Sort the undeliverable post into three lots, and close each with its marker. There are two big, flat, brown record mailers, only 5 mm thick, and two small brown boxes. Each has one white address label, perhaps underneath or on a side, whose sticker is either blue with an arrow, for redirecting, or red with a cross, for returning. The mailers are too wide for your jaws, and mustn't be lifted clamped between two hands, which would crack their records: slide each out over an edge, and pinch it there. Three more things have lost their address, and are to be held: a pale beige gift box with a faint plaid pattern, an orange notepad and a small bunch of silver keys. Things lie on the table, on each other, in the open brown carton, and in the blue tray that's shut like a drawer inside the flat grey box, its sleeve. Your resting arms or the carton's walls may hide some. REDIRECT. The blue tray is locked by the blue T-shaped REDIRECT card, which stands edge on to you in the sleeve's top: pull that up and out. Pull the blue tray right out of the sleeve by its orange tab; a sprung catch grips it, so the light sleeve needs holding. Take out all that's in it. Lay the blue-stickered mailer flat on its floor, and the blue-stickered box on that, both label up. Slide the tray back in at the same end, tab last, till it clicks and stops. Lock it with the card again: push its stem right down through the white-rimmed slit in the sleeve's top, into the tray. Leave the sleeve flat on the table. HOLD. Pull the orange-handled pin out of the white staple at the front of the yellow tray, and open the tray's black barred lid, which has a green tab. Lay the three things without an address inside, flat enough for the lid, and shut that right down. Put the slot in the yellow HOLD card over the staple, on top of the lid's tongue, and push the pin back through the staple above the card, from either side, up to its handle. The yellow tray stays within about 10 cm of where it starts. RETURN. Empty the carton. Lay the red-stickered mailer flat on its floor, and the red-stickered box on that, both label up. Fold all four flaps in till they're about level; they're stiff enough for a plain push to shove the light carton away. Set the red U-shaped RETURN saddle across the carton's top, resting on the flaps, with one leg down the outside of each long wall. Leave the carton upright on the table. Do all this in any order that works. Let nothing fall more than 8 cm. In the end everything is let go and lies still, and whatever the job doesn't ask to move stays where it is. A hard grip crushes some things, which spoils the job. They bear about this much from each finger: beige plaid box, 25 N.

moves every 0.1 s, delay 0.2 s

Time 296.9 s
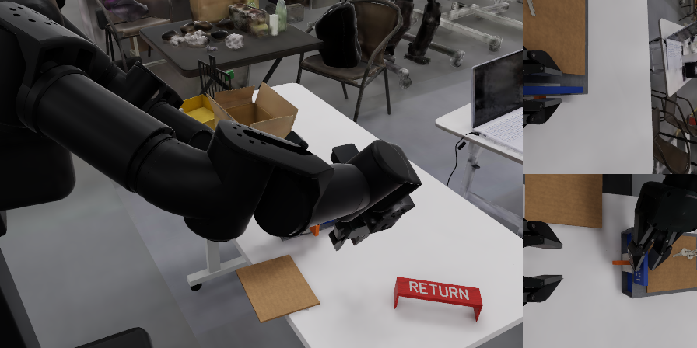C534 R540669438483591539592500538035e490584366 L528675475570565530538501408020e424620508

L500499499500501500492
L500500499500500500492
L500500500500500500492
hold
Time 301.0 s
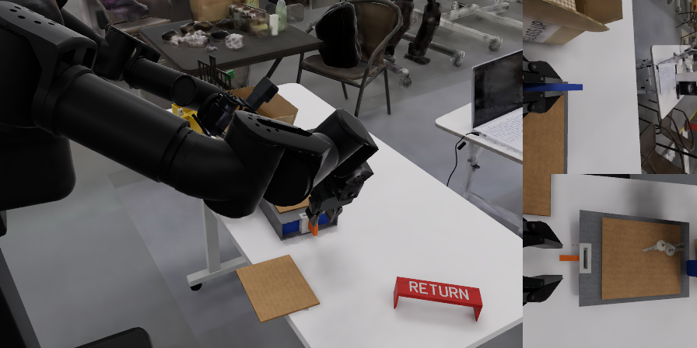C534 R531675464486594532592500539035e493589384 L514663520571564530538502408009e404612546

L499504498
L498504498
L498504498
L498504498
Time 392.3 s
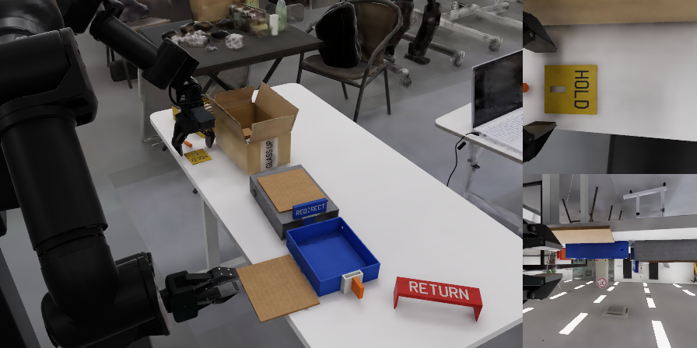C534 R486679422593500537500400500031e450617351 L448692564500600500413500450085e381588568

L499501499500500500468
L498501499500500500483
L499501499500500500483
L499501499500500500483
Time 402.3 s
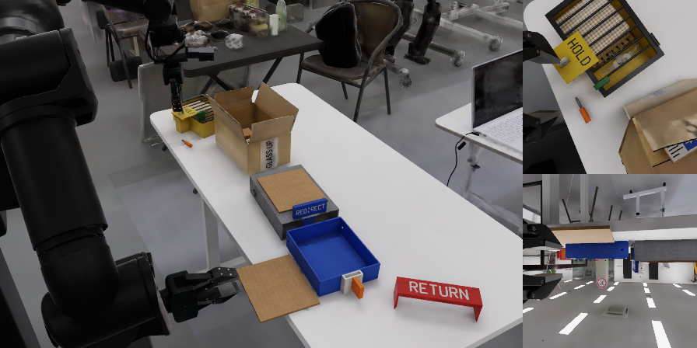C534 R486679422593500537500400500031e450617351 L436665587506600498501498400058e370570572

L503500490499520498494
L503500490499519499492
L503500489500519499495
L504500489500520499493
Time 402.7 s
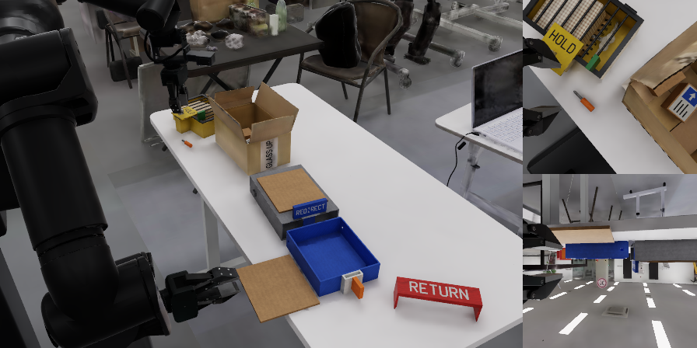C534 R486679422593500537500400500031e450617351 L437665583507600495473498404048e368569572

L503502490500520499495
L503505491499520498493
L502507491499520499495
L501513491500519499495
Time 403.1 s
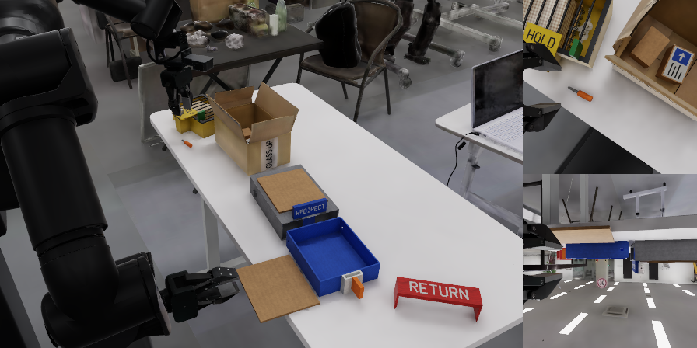C534 R486679422593500537500400500031e450617351 L440666579508599493446499416041e367569571

L502516490500517499500e500509499
L499513492499511500500
L499511494499508500500
L501510497500507500500
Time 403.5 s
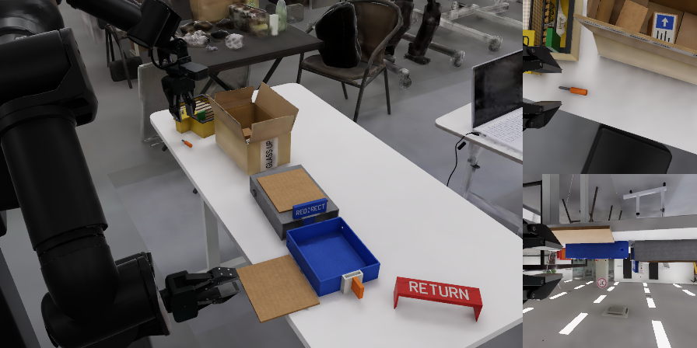C534 R486679422593500537500400500031e450617351 L440671576508599491428500431037e366571571

L501510496500506500500
L500510496500505500500
L500509497500505500500
L500508497500505500500
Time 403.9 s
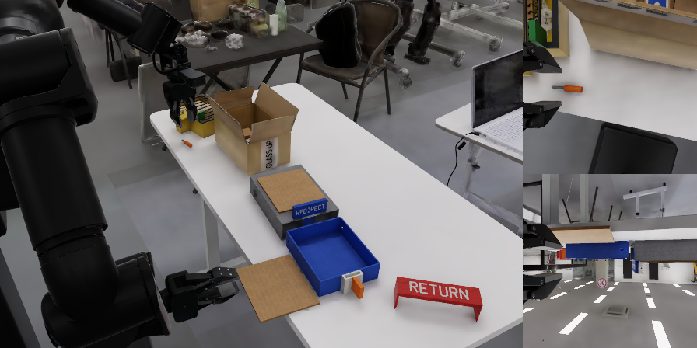C534 R486679422593500537500400500031e450617351 L441674575508599491422500437037e367573571

L500508497499505501500
L499506498499504501500
L499504499
L499502500
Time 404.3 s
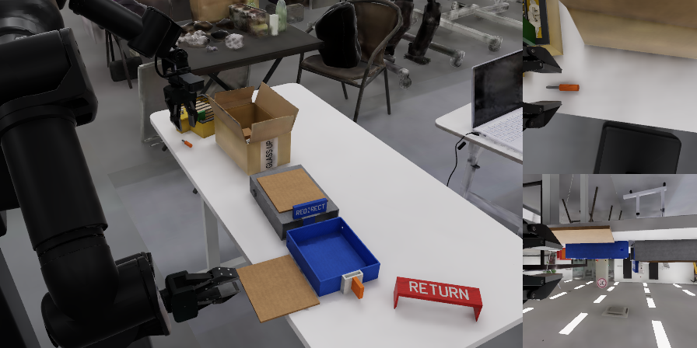C534 R486679422593500537500400500031e450617351 L441676574507599490418500443037e368573571

hold
hold
hold
hold
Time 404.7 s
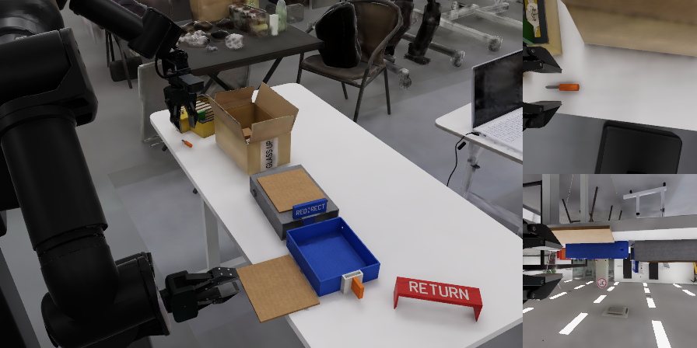C534 R486679422593500537500400500031e450617351 L441677574507599490418500443037e369574571

L501511499
L501520498
L499521496500499500500
L499517497
L500514498
L500512499
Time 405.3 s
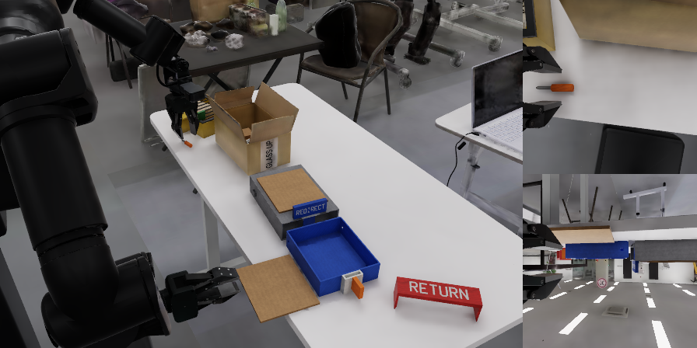C534 R486679422593500537500400500031e450617351 L442684574508599490418501442037e371576571

L500510499
L500508499
L500507498
L500507498
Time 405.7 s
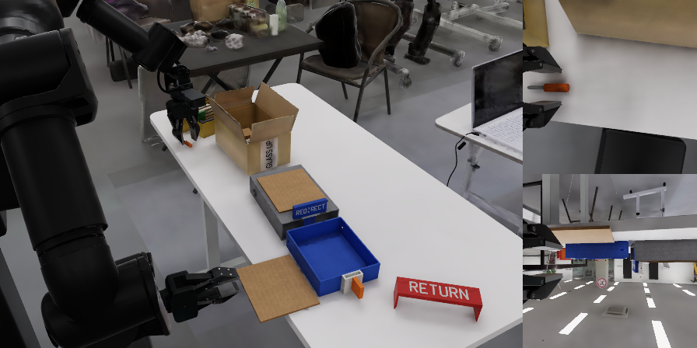C534 R486679422593500537500400500031e450617351 L442688573507599490418500442037e373578571

L500507499
L500506499
L500503499
hold
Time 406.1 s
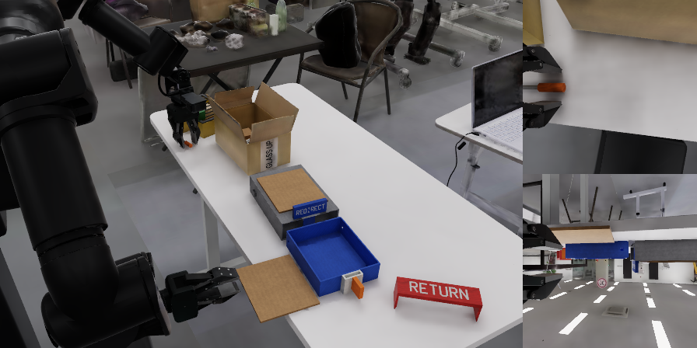C534 R486679422593500537500400500031e450617351 L442690573507599490418500442037e375579570

L500500500500500500494
L500500500500500500494
L500500500500500500488
L500500500500500500488
